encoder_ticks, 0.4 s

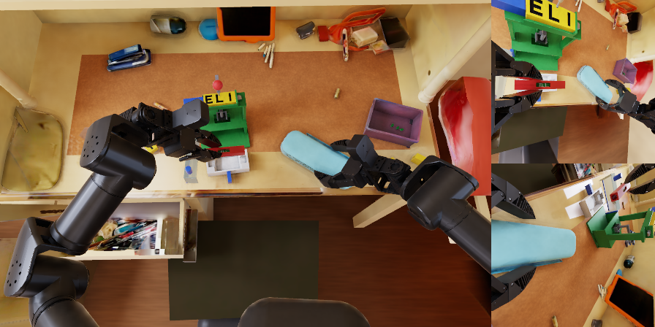R joints -33 -60 45 -113 -47 40 20, 487 -157 30, 43 60 -67, 82 -57 3, 84. L joints -48 44 -39 -107 4 50 -79, 484 127 124, 4 -60 -80, -100 -7 0, 19. Camera 150 58 974, 33 -1 -94, -2 -100 0
1674,1365,2558,760,1513,2500,2271,84,1503,2547,1606,825,2093,2616,1147,19

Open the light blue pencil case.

1671,1365,2559,762,1513,2501,2272,74,1503,2547,1606,825,2093,2616,1147,0
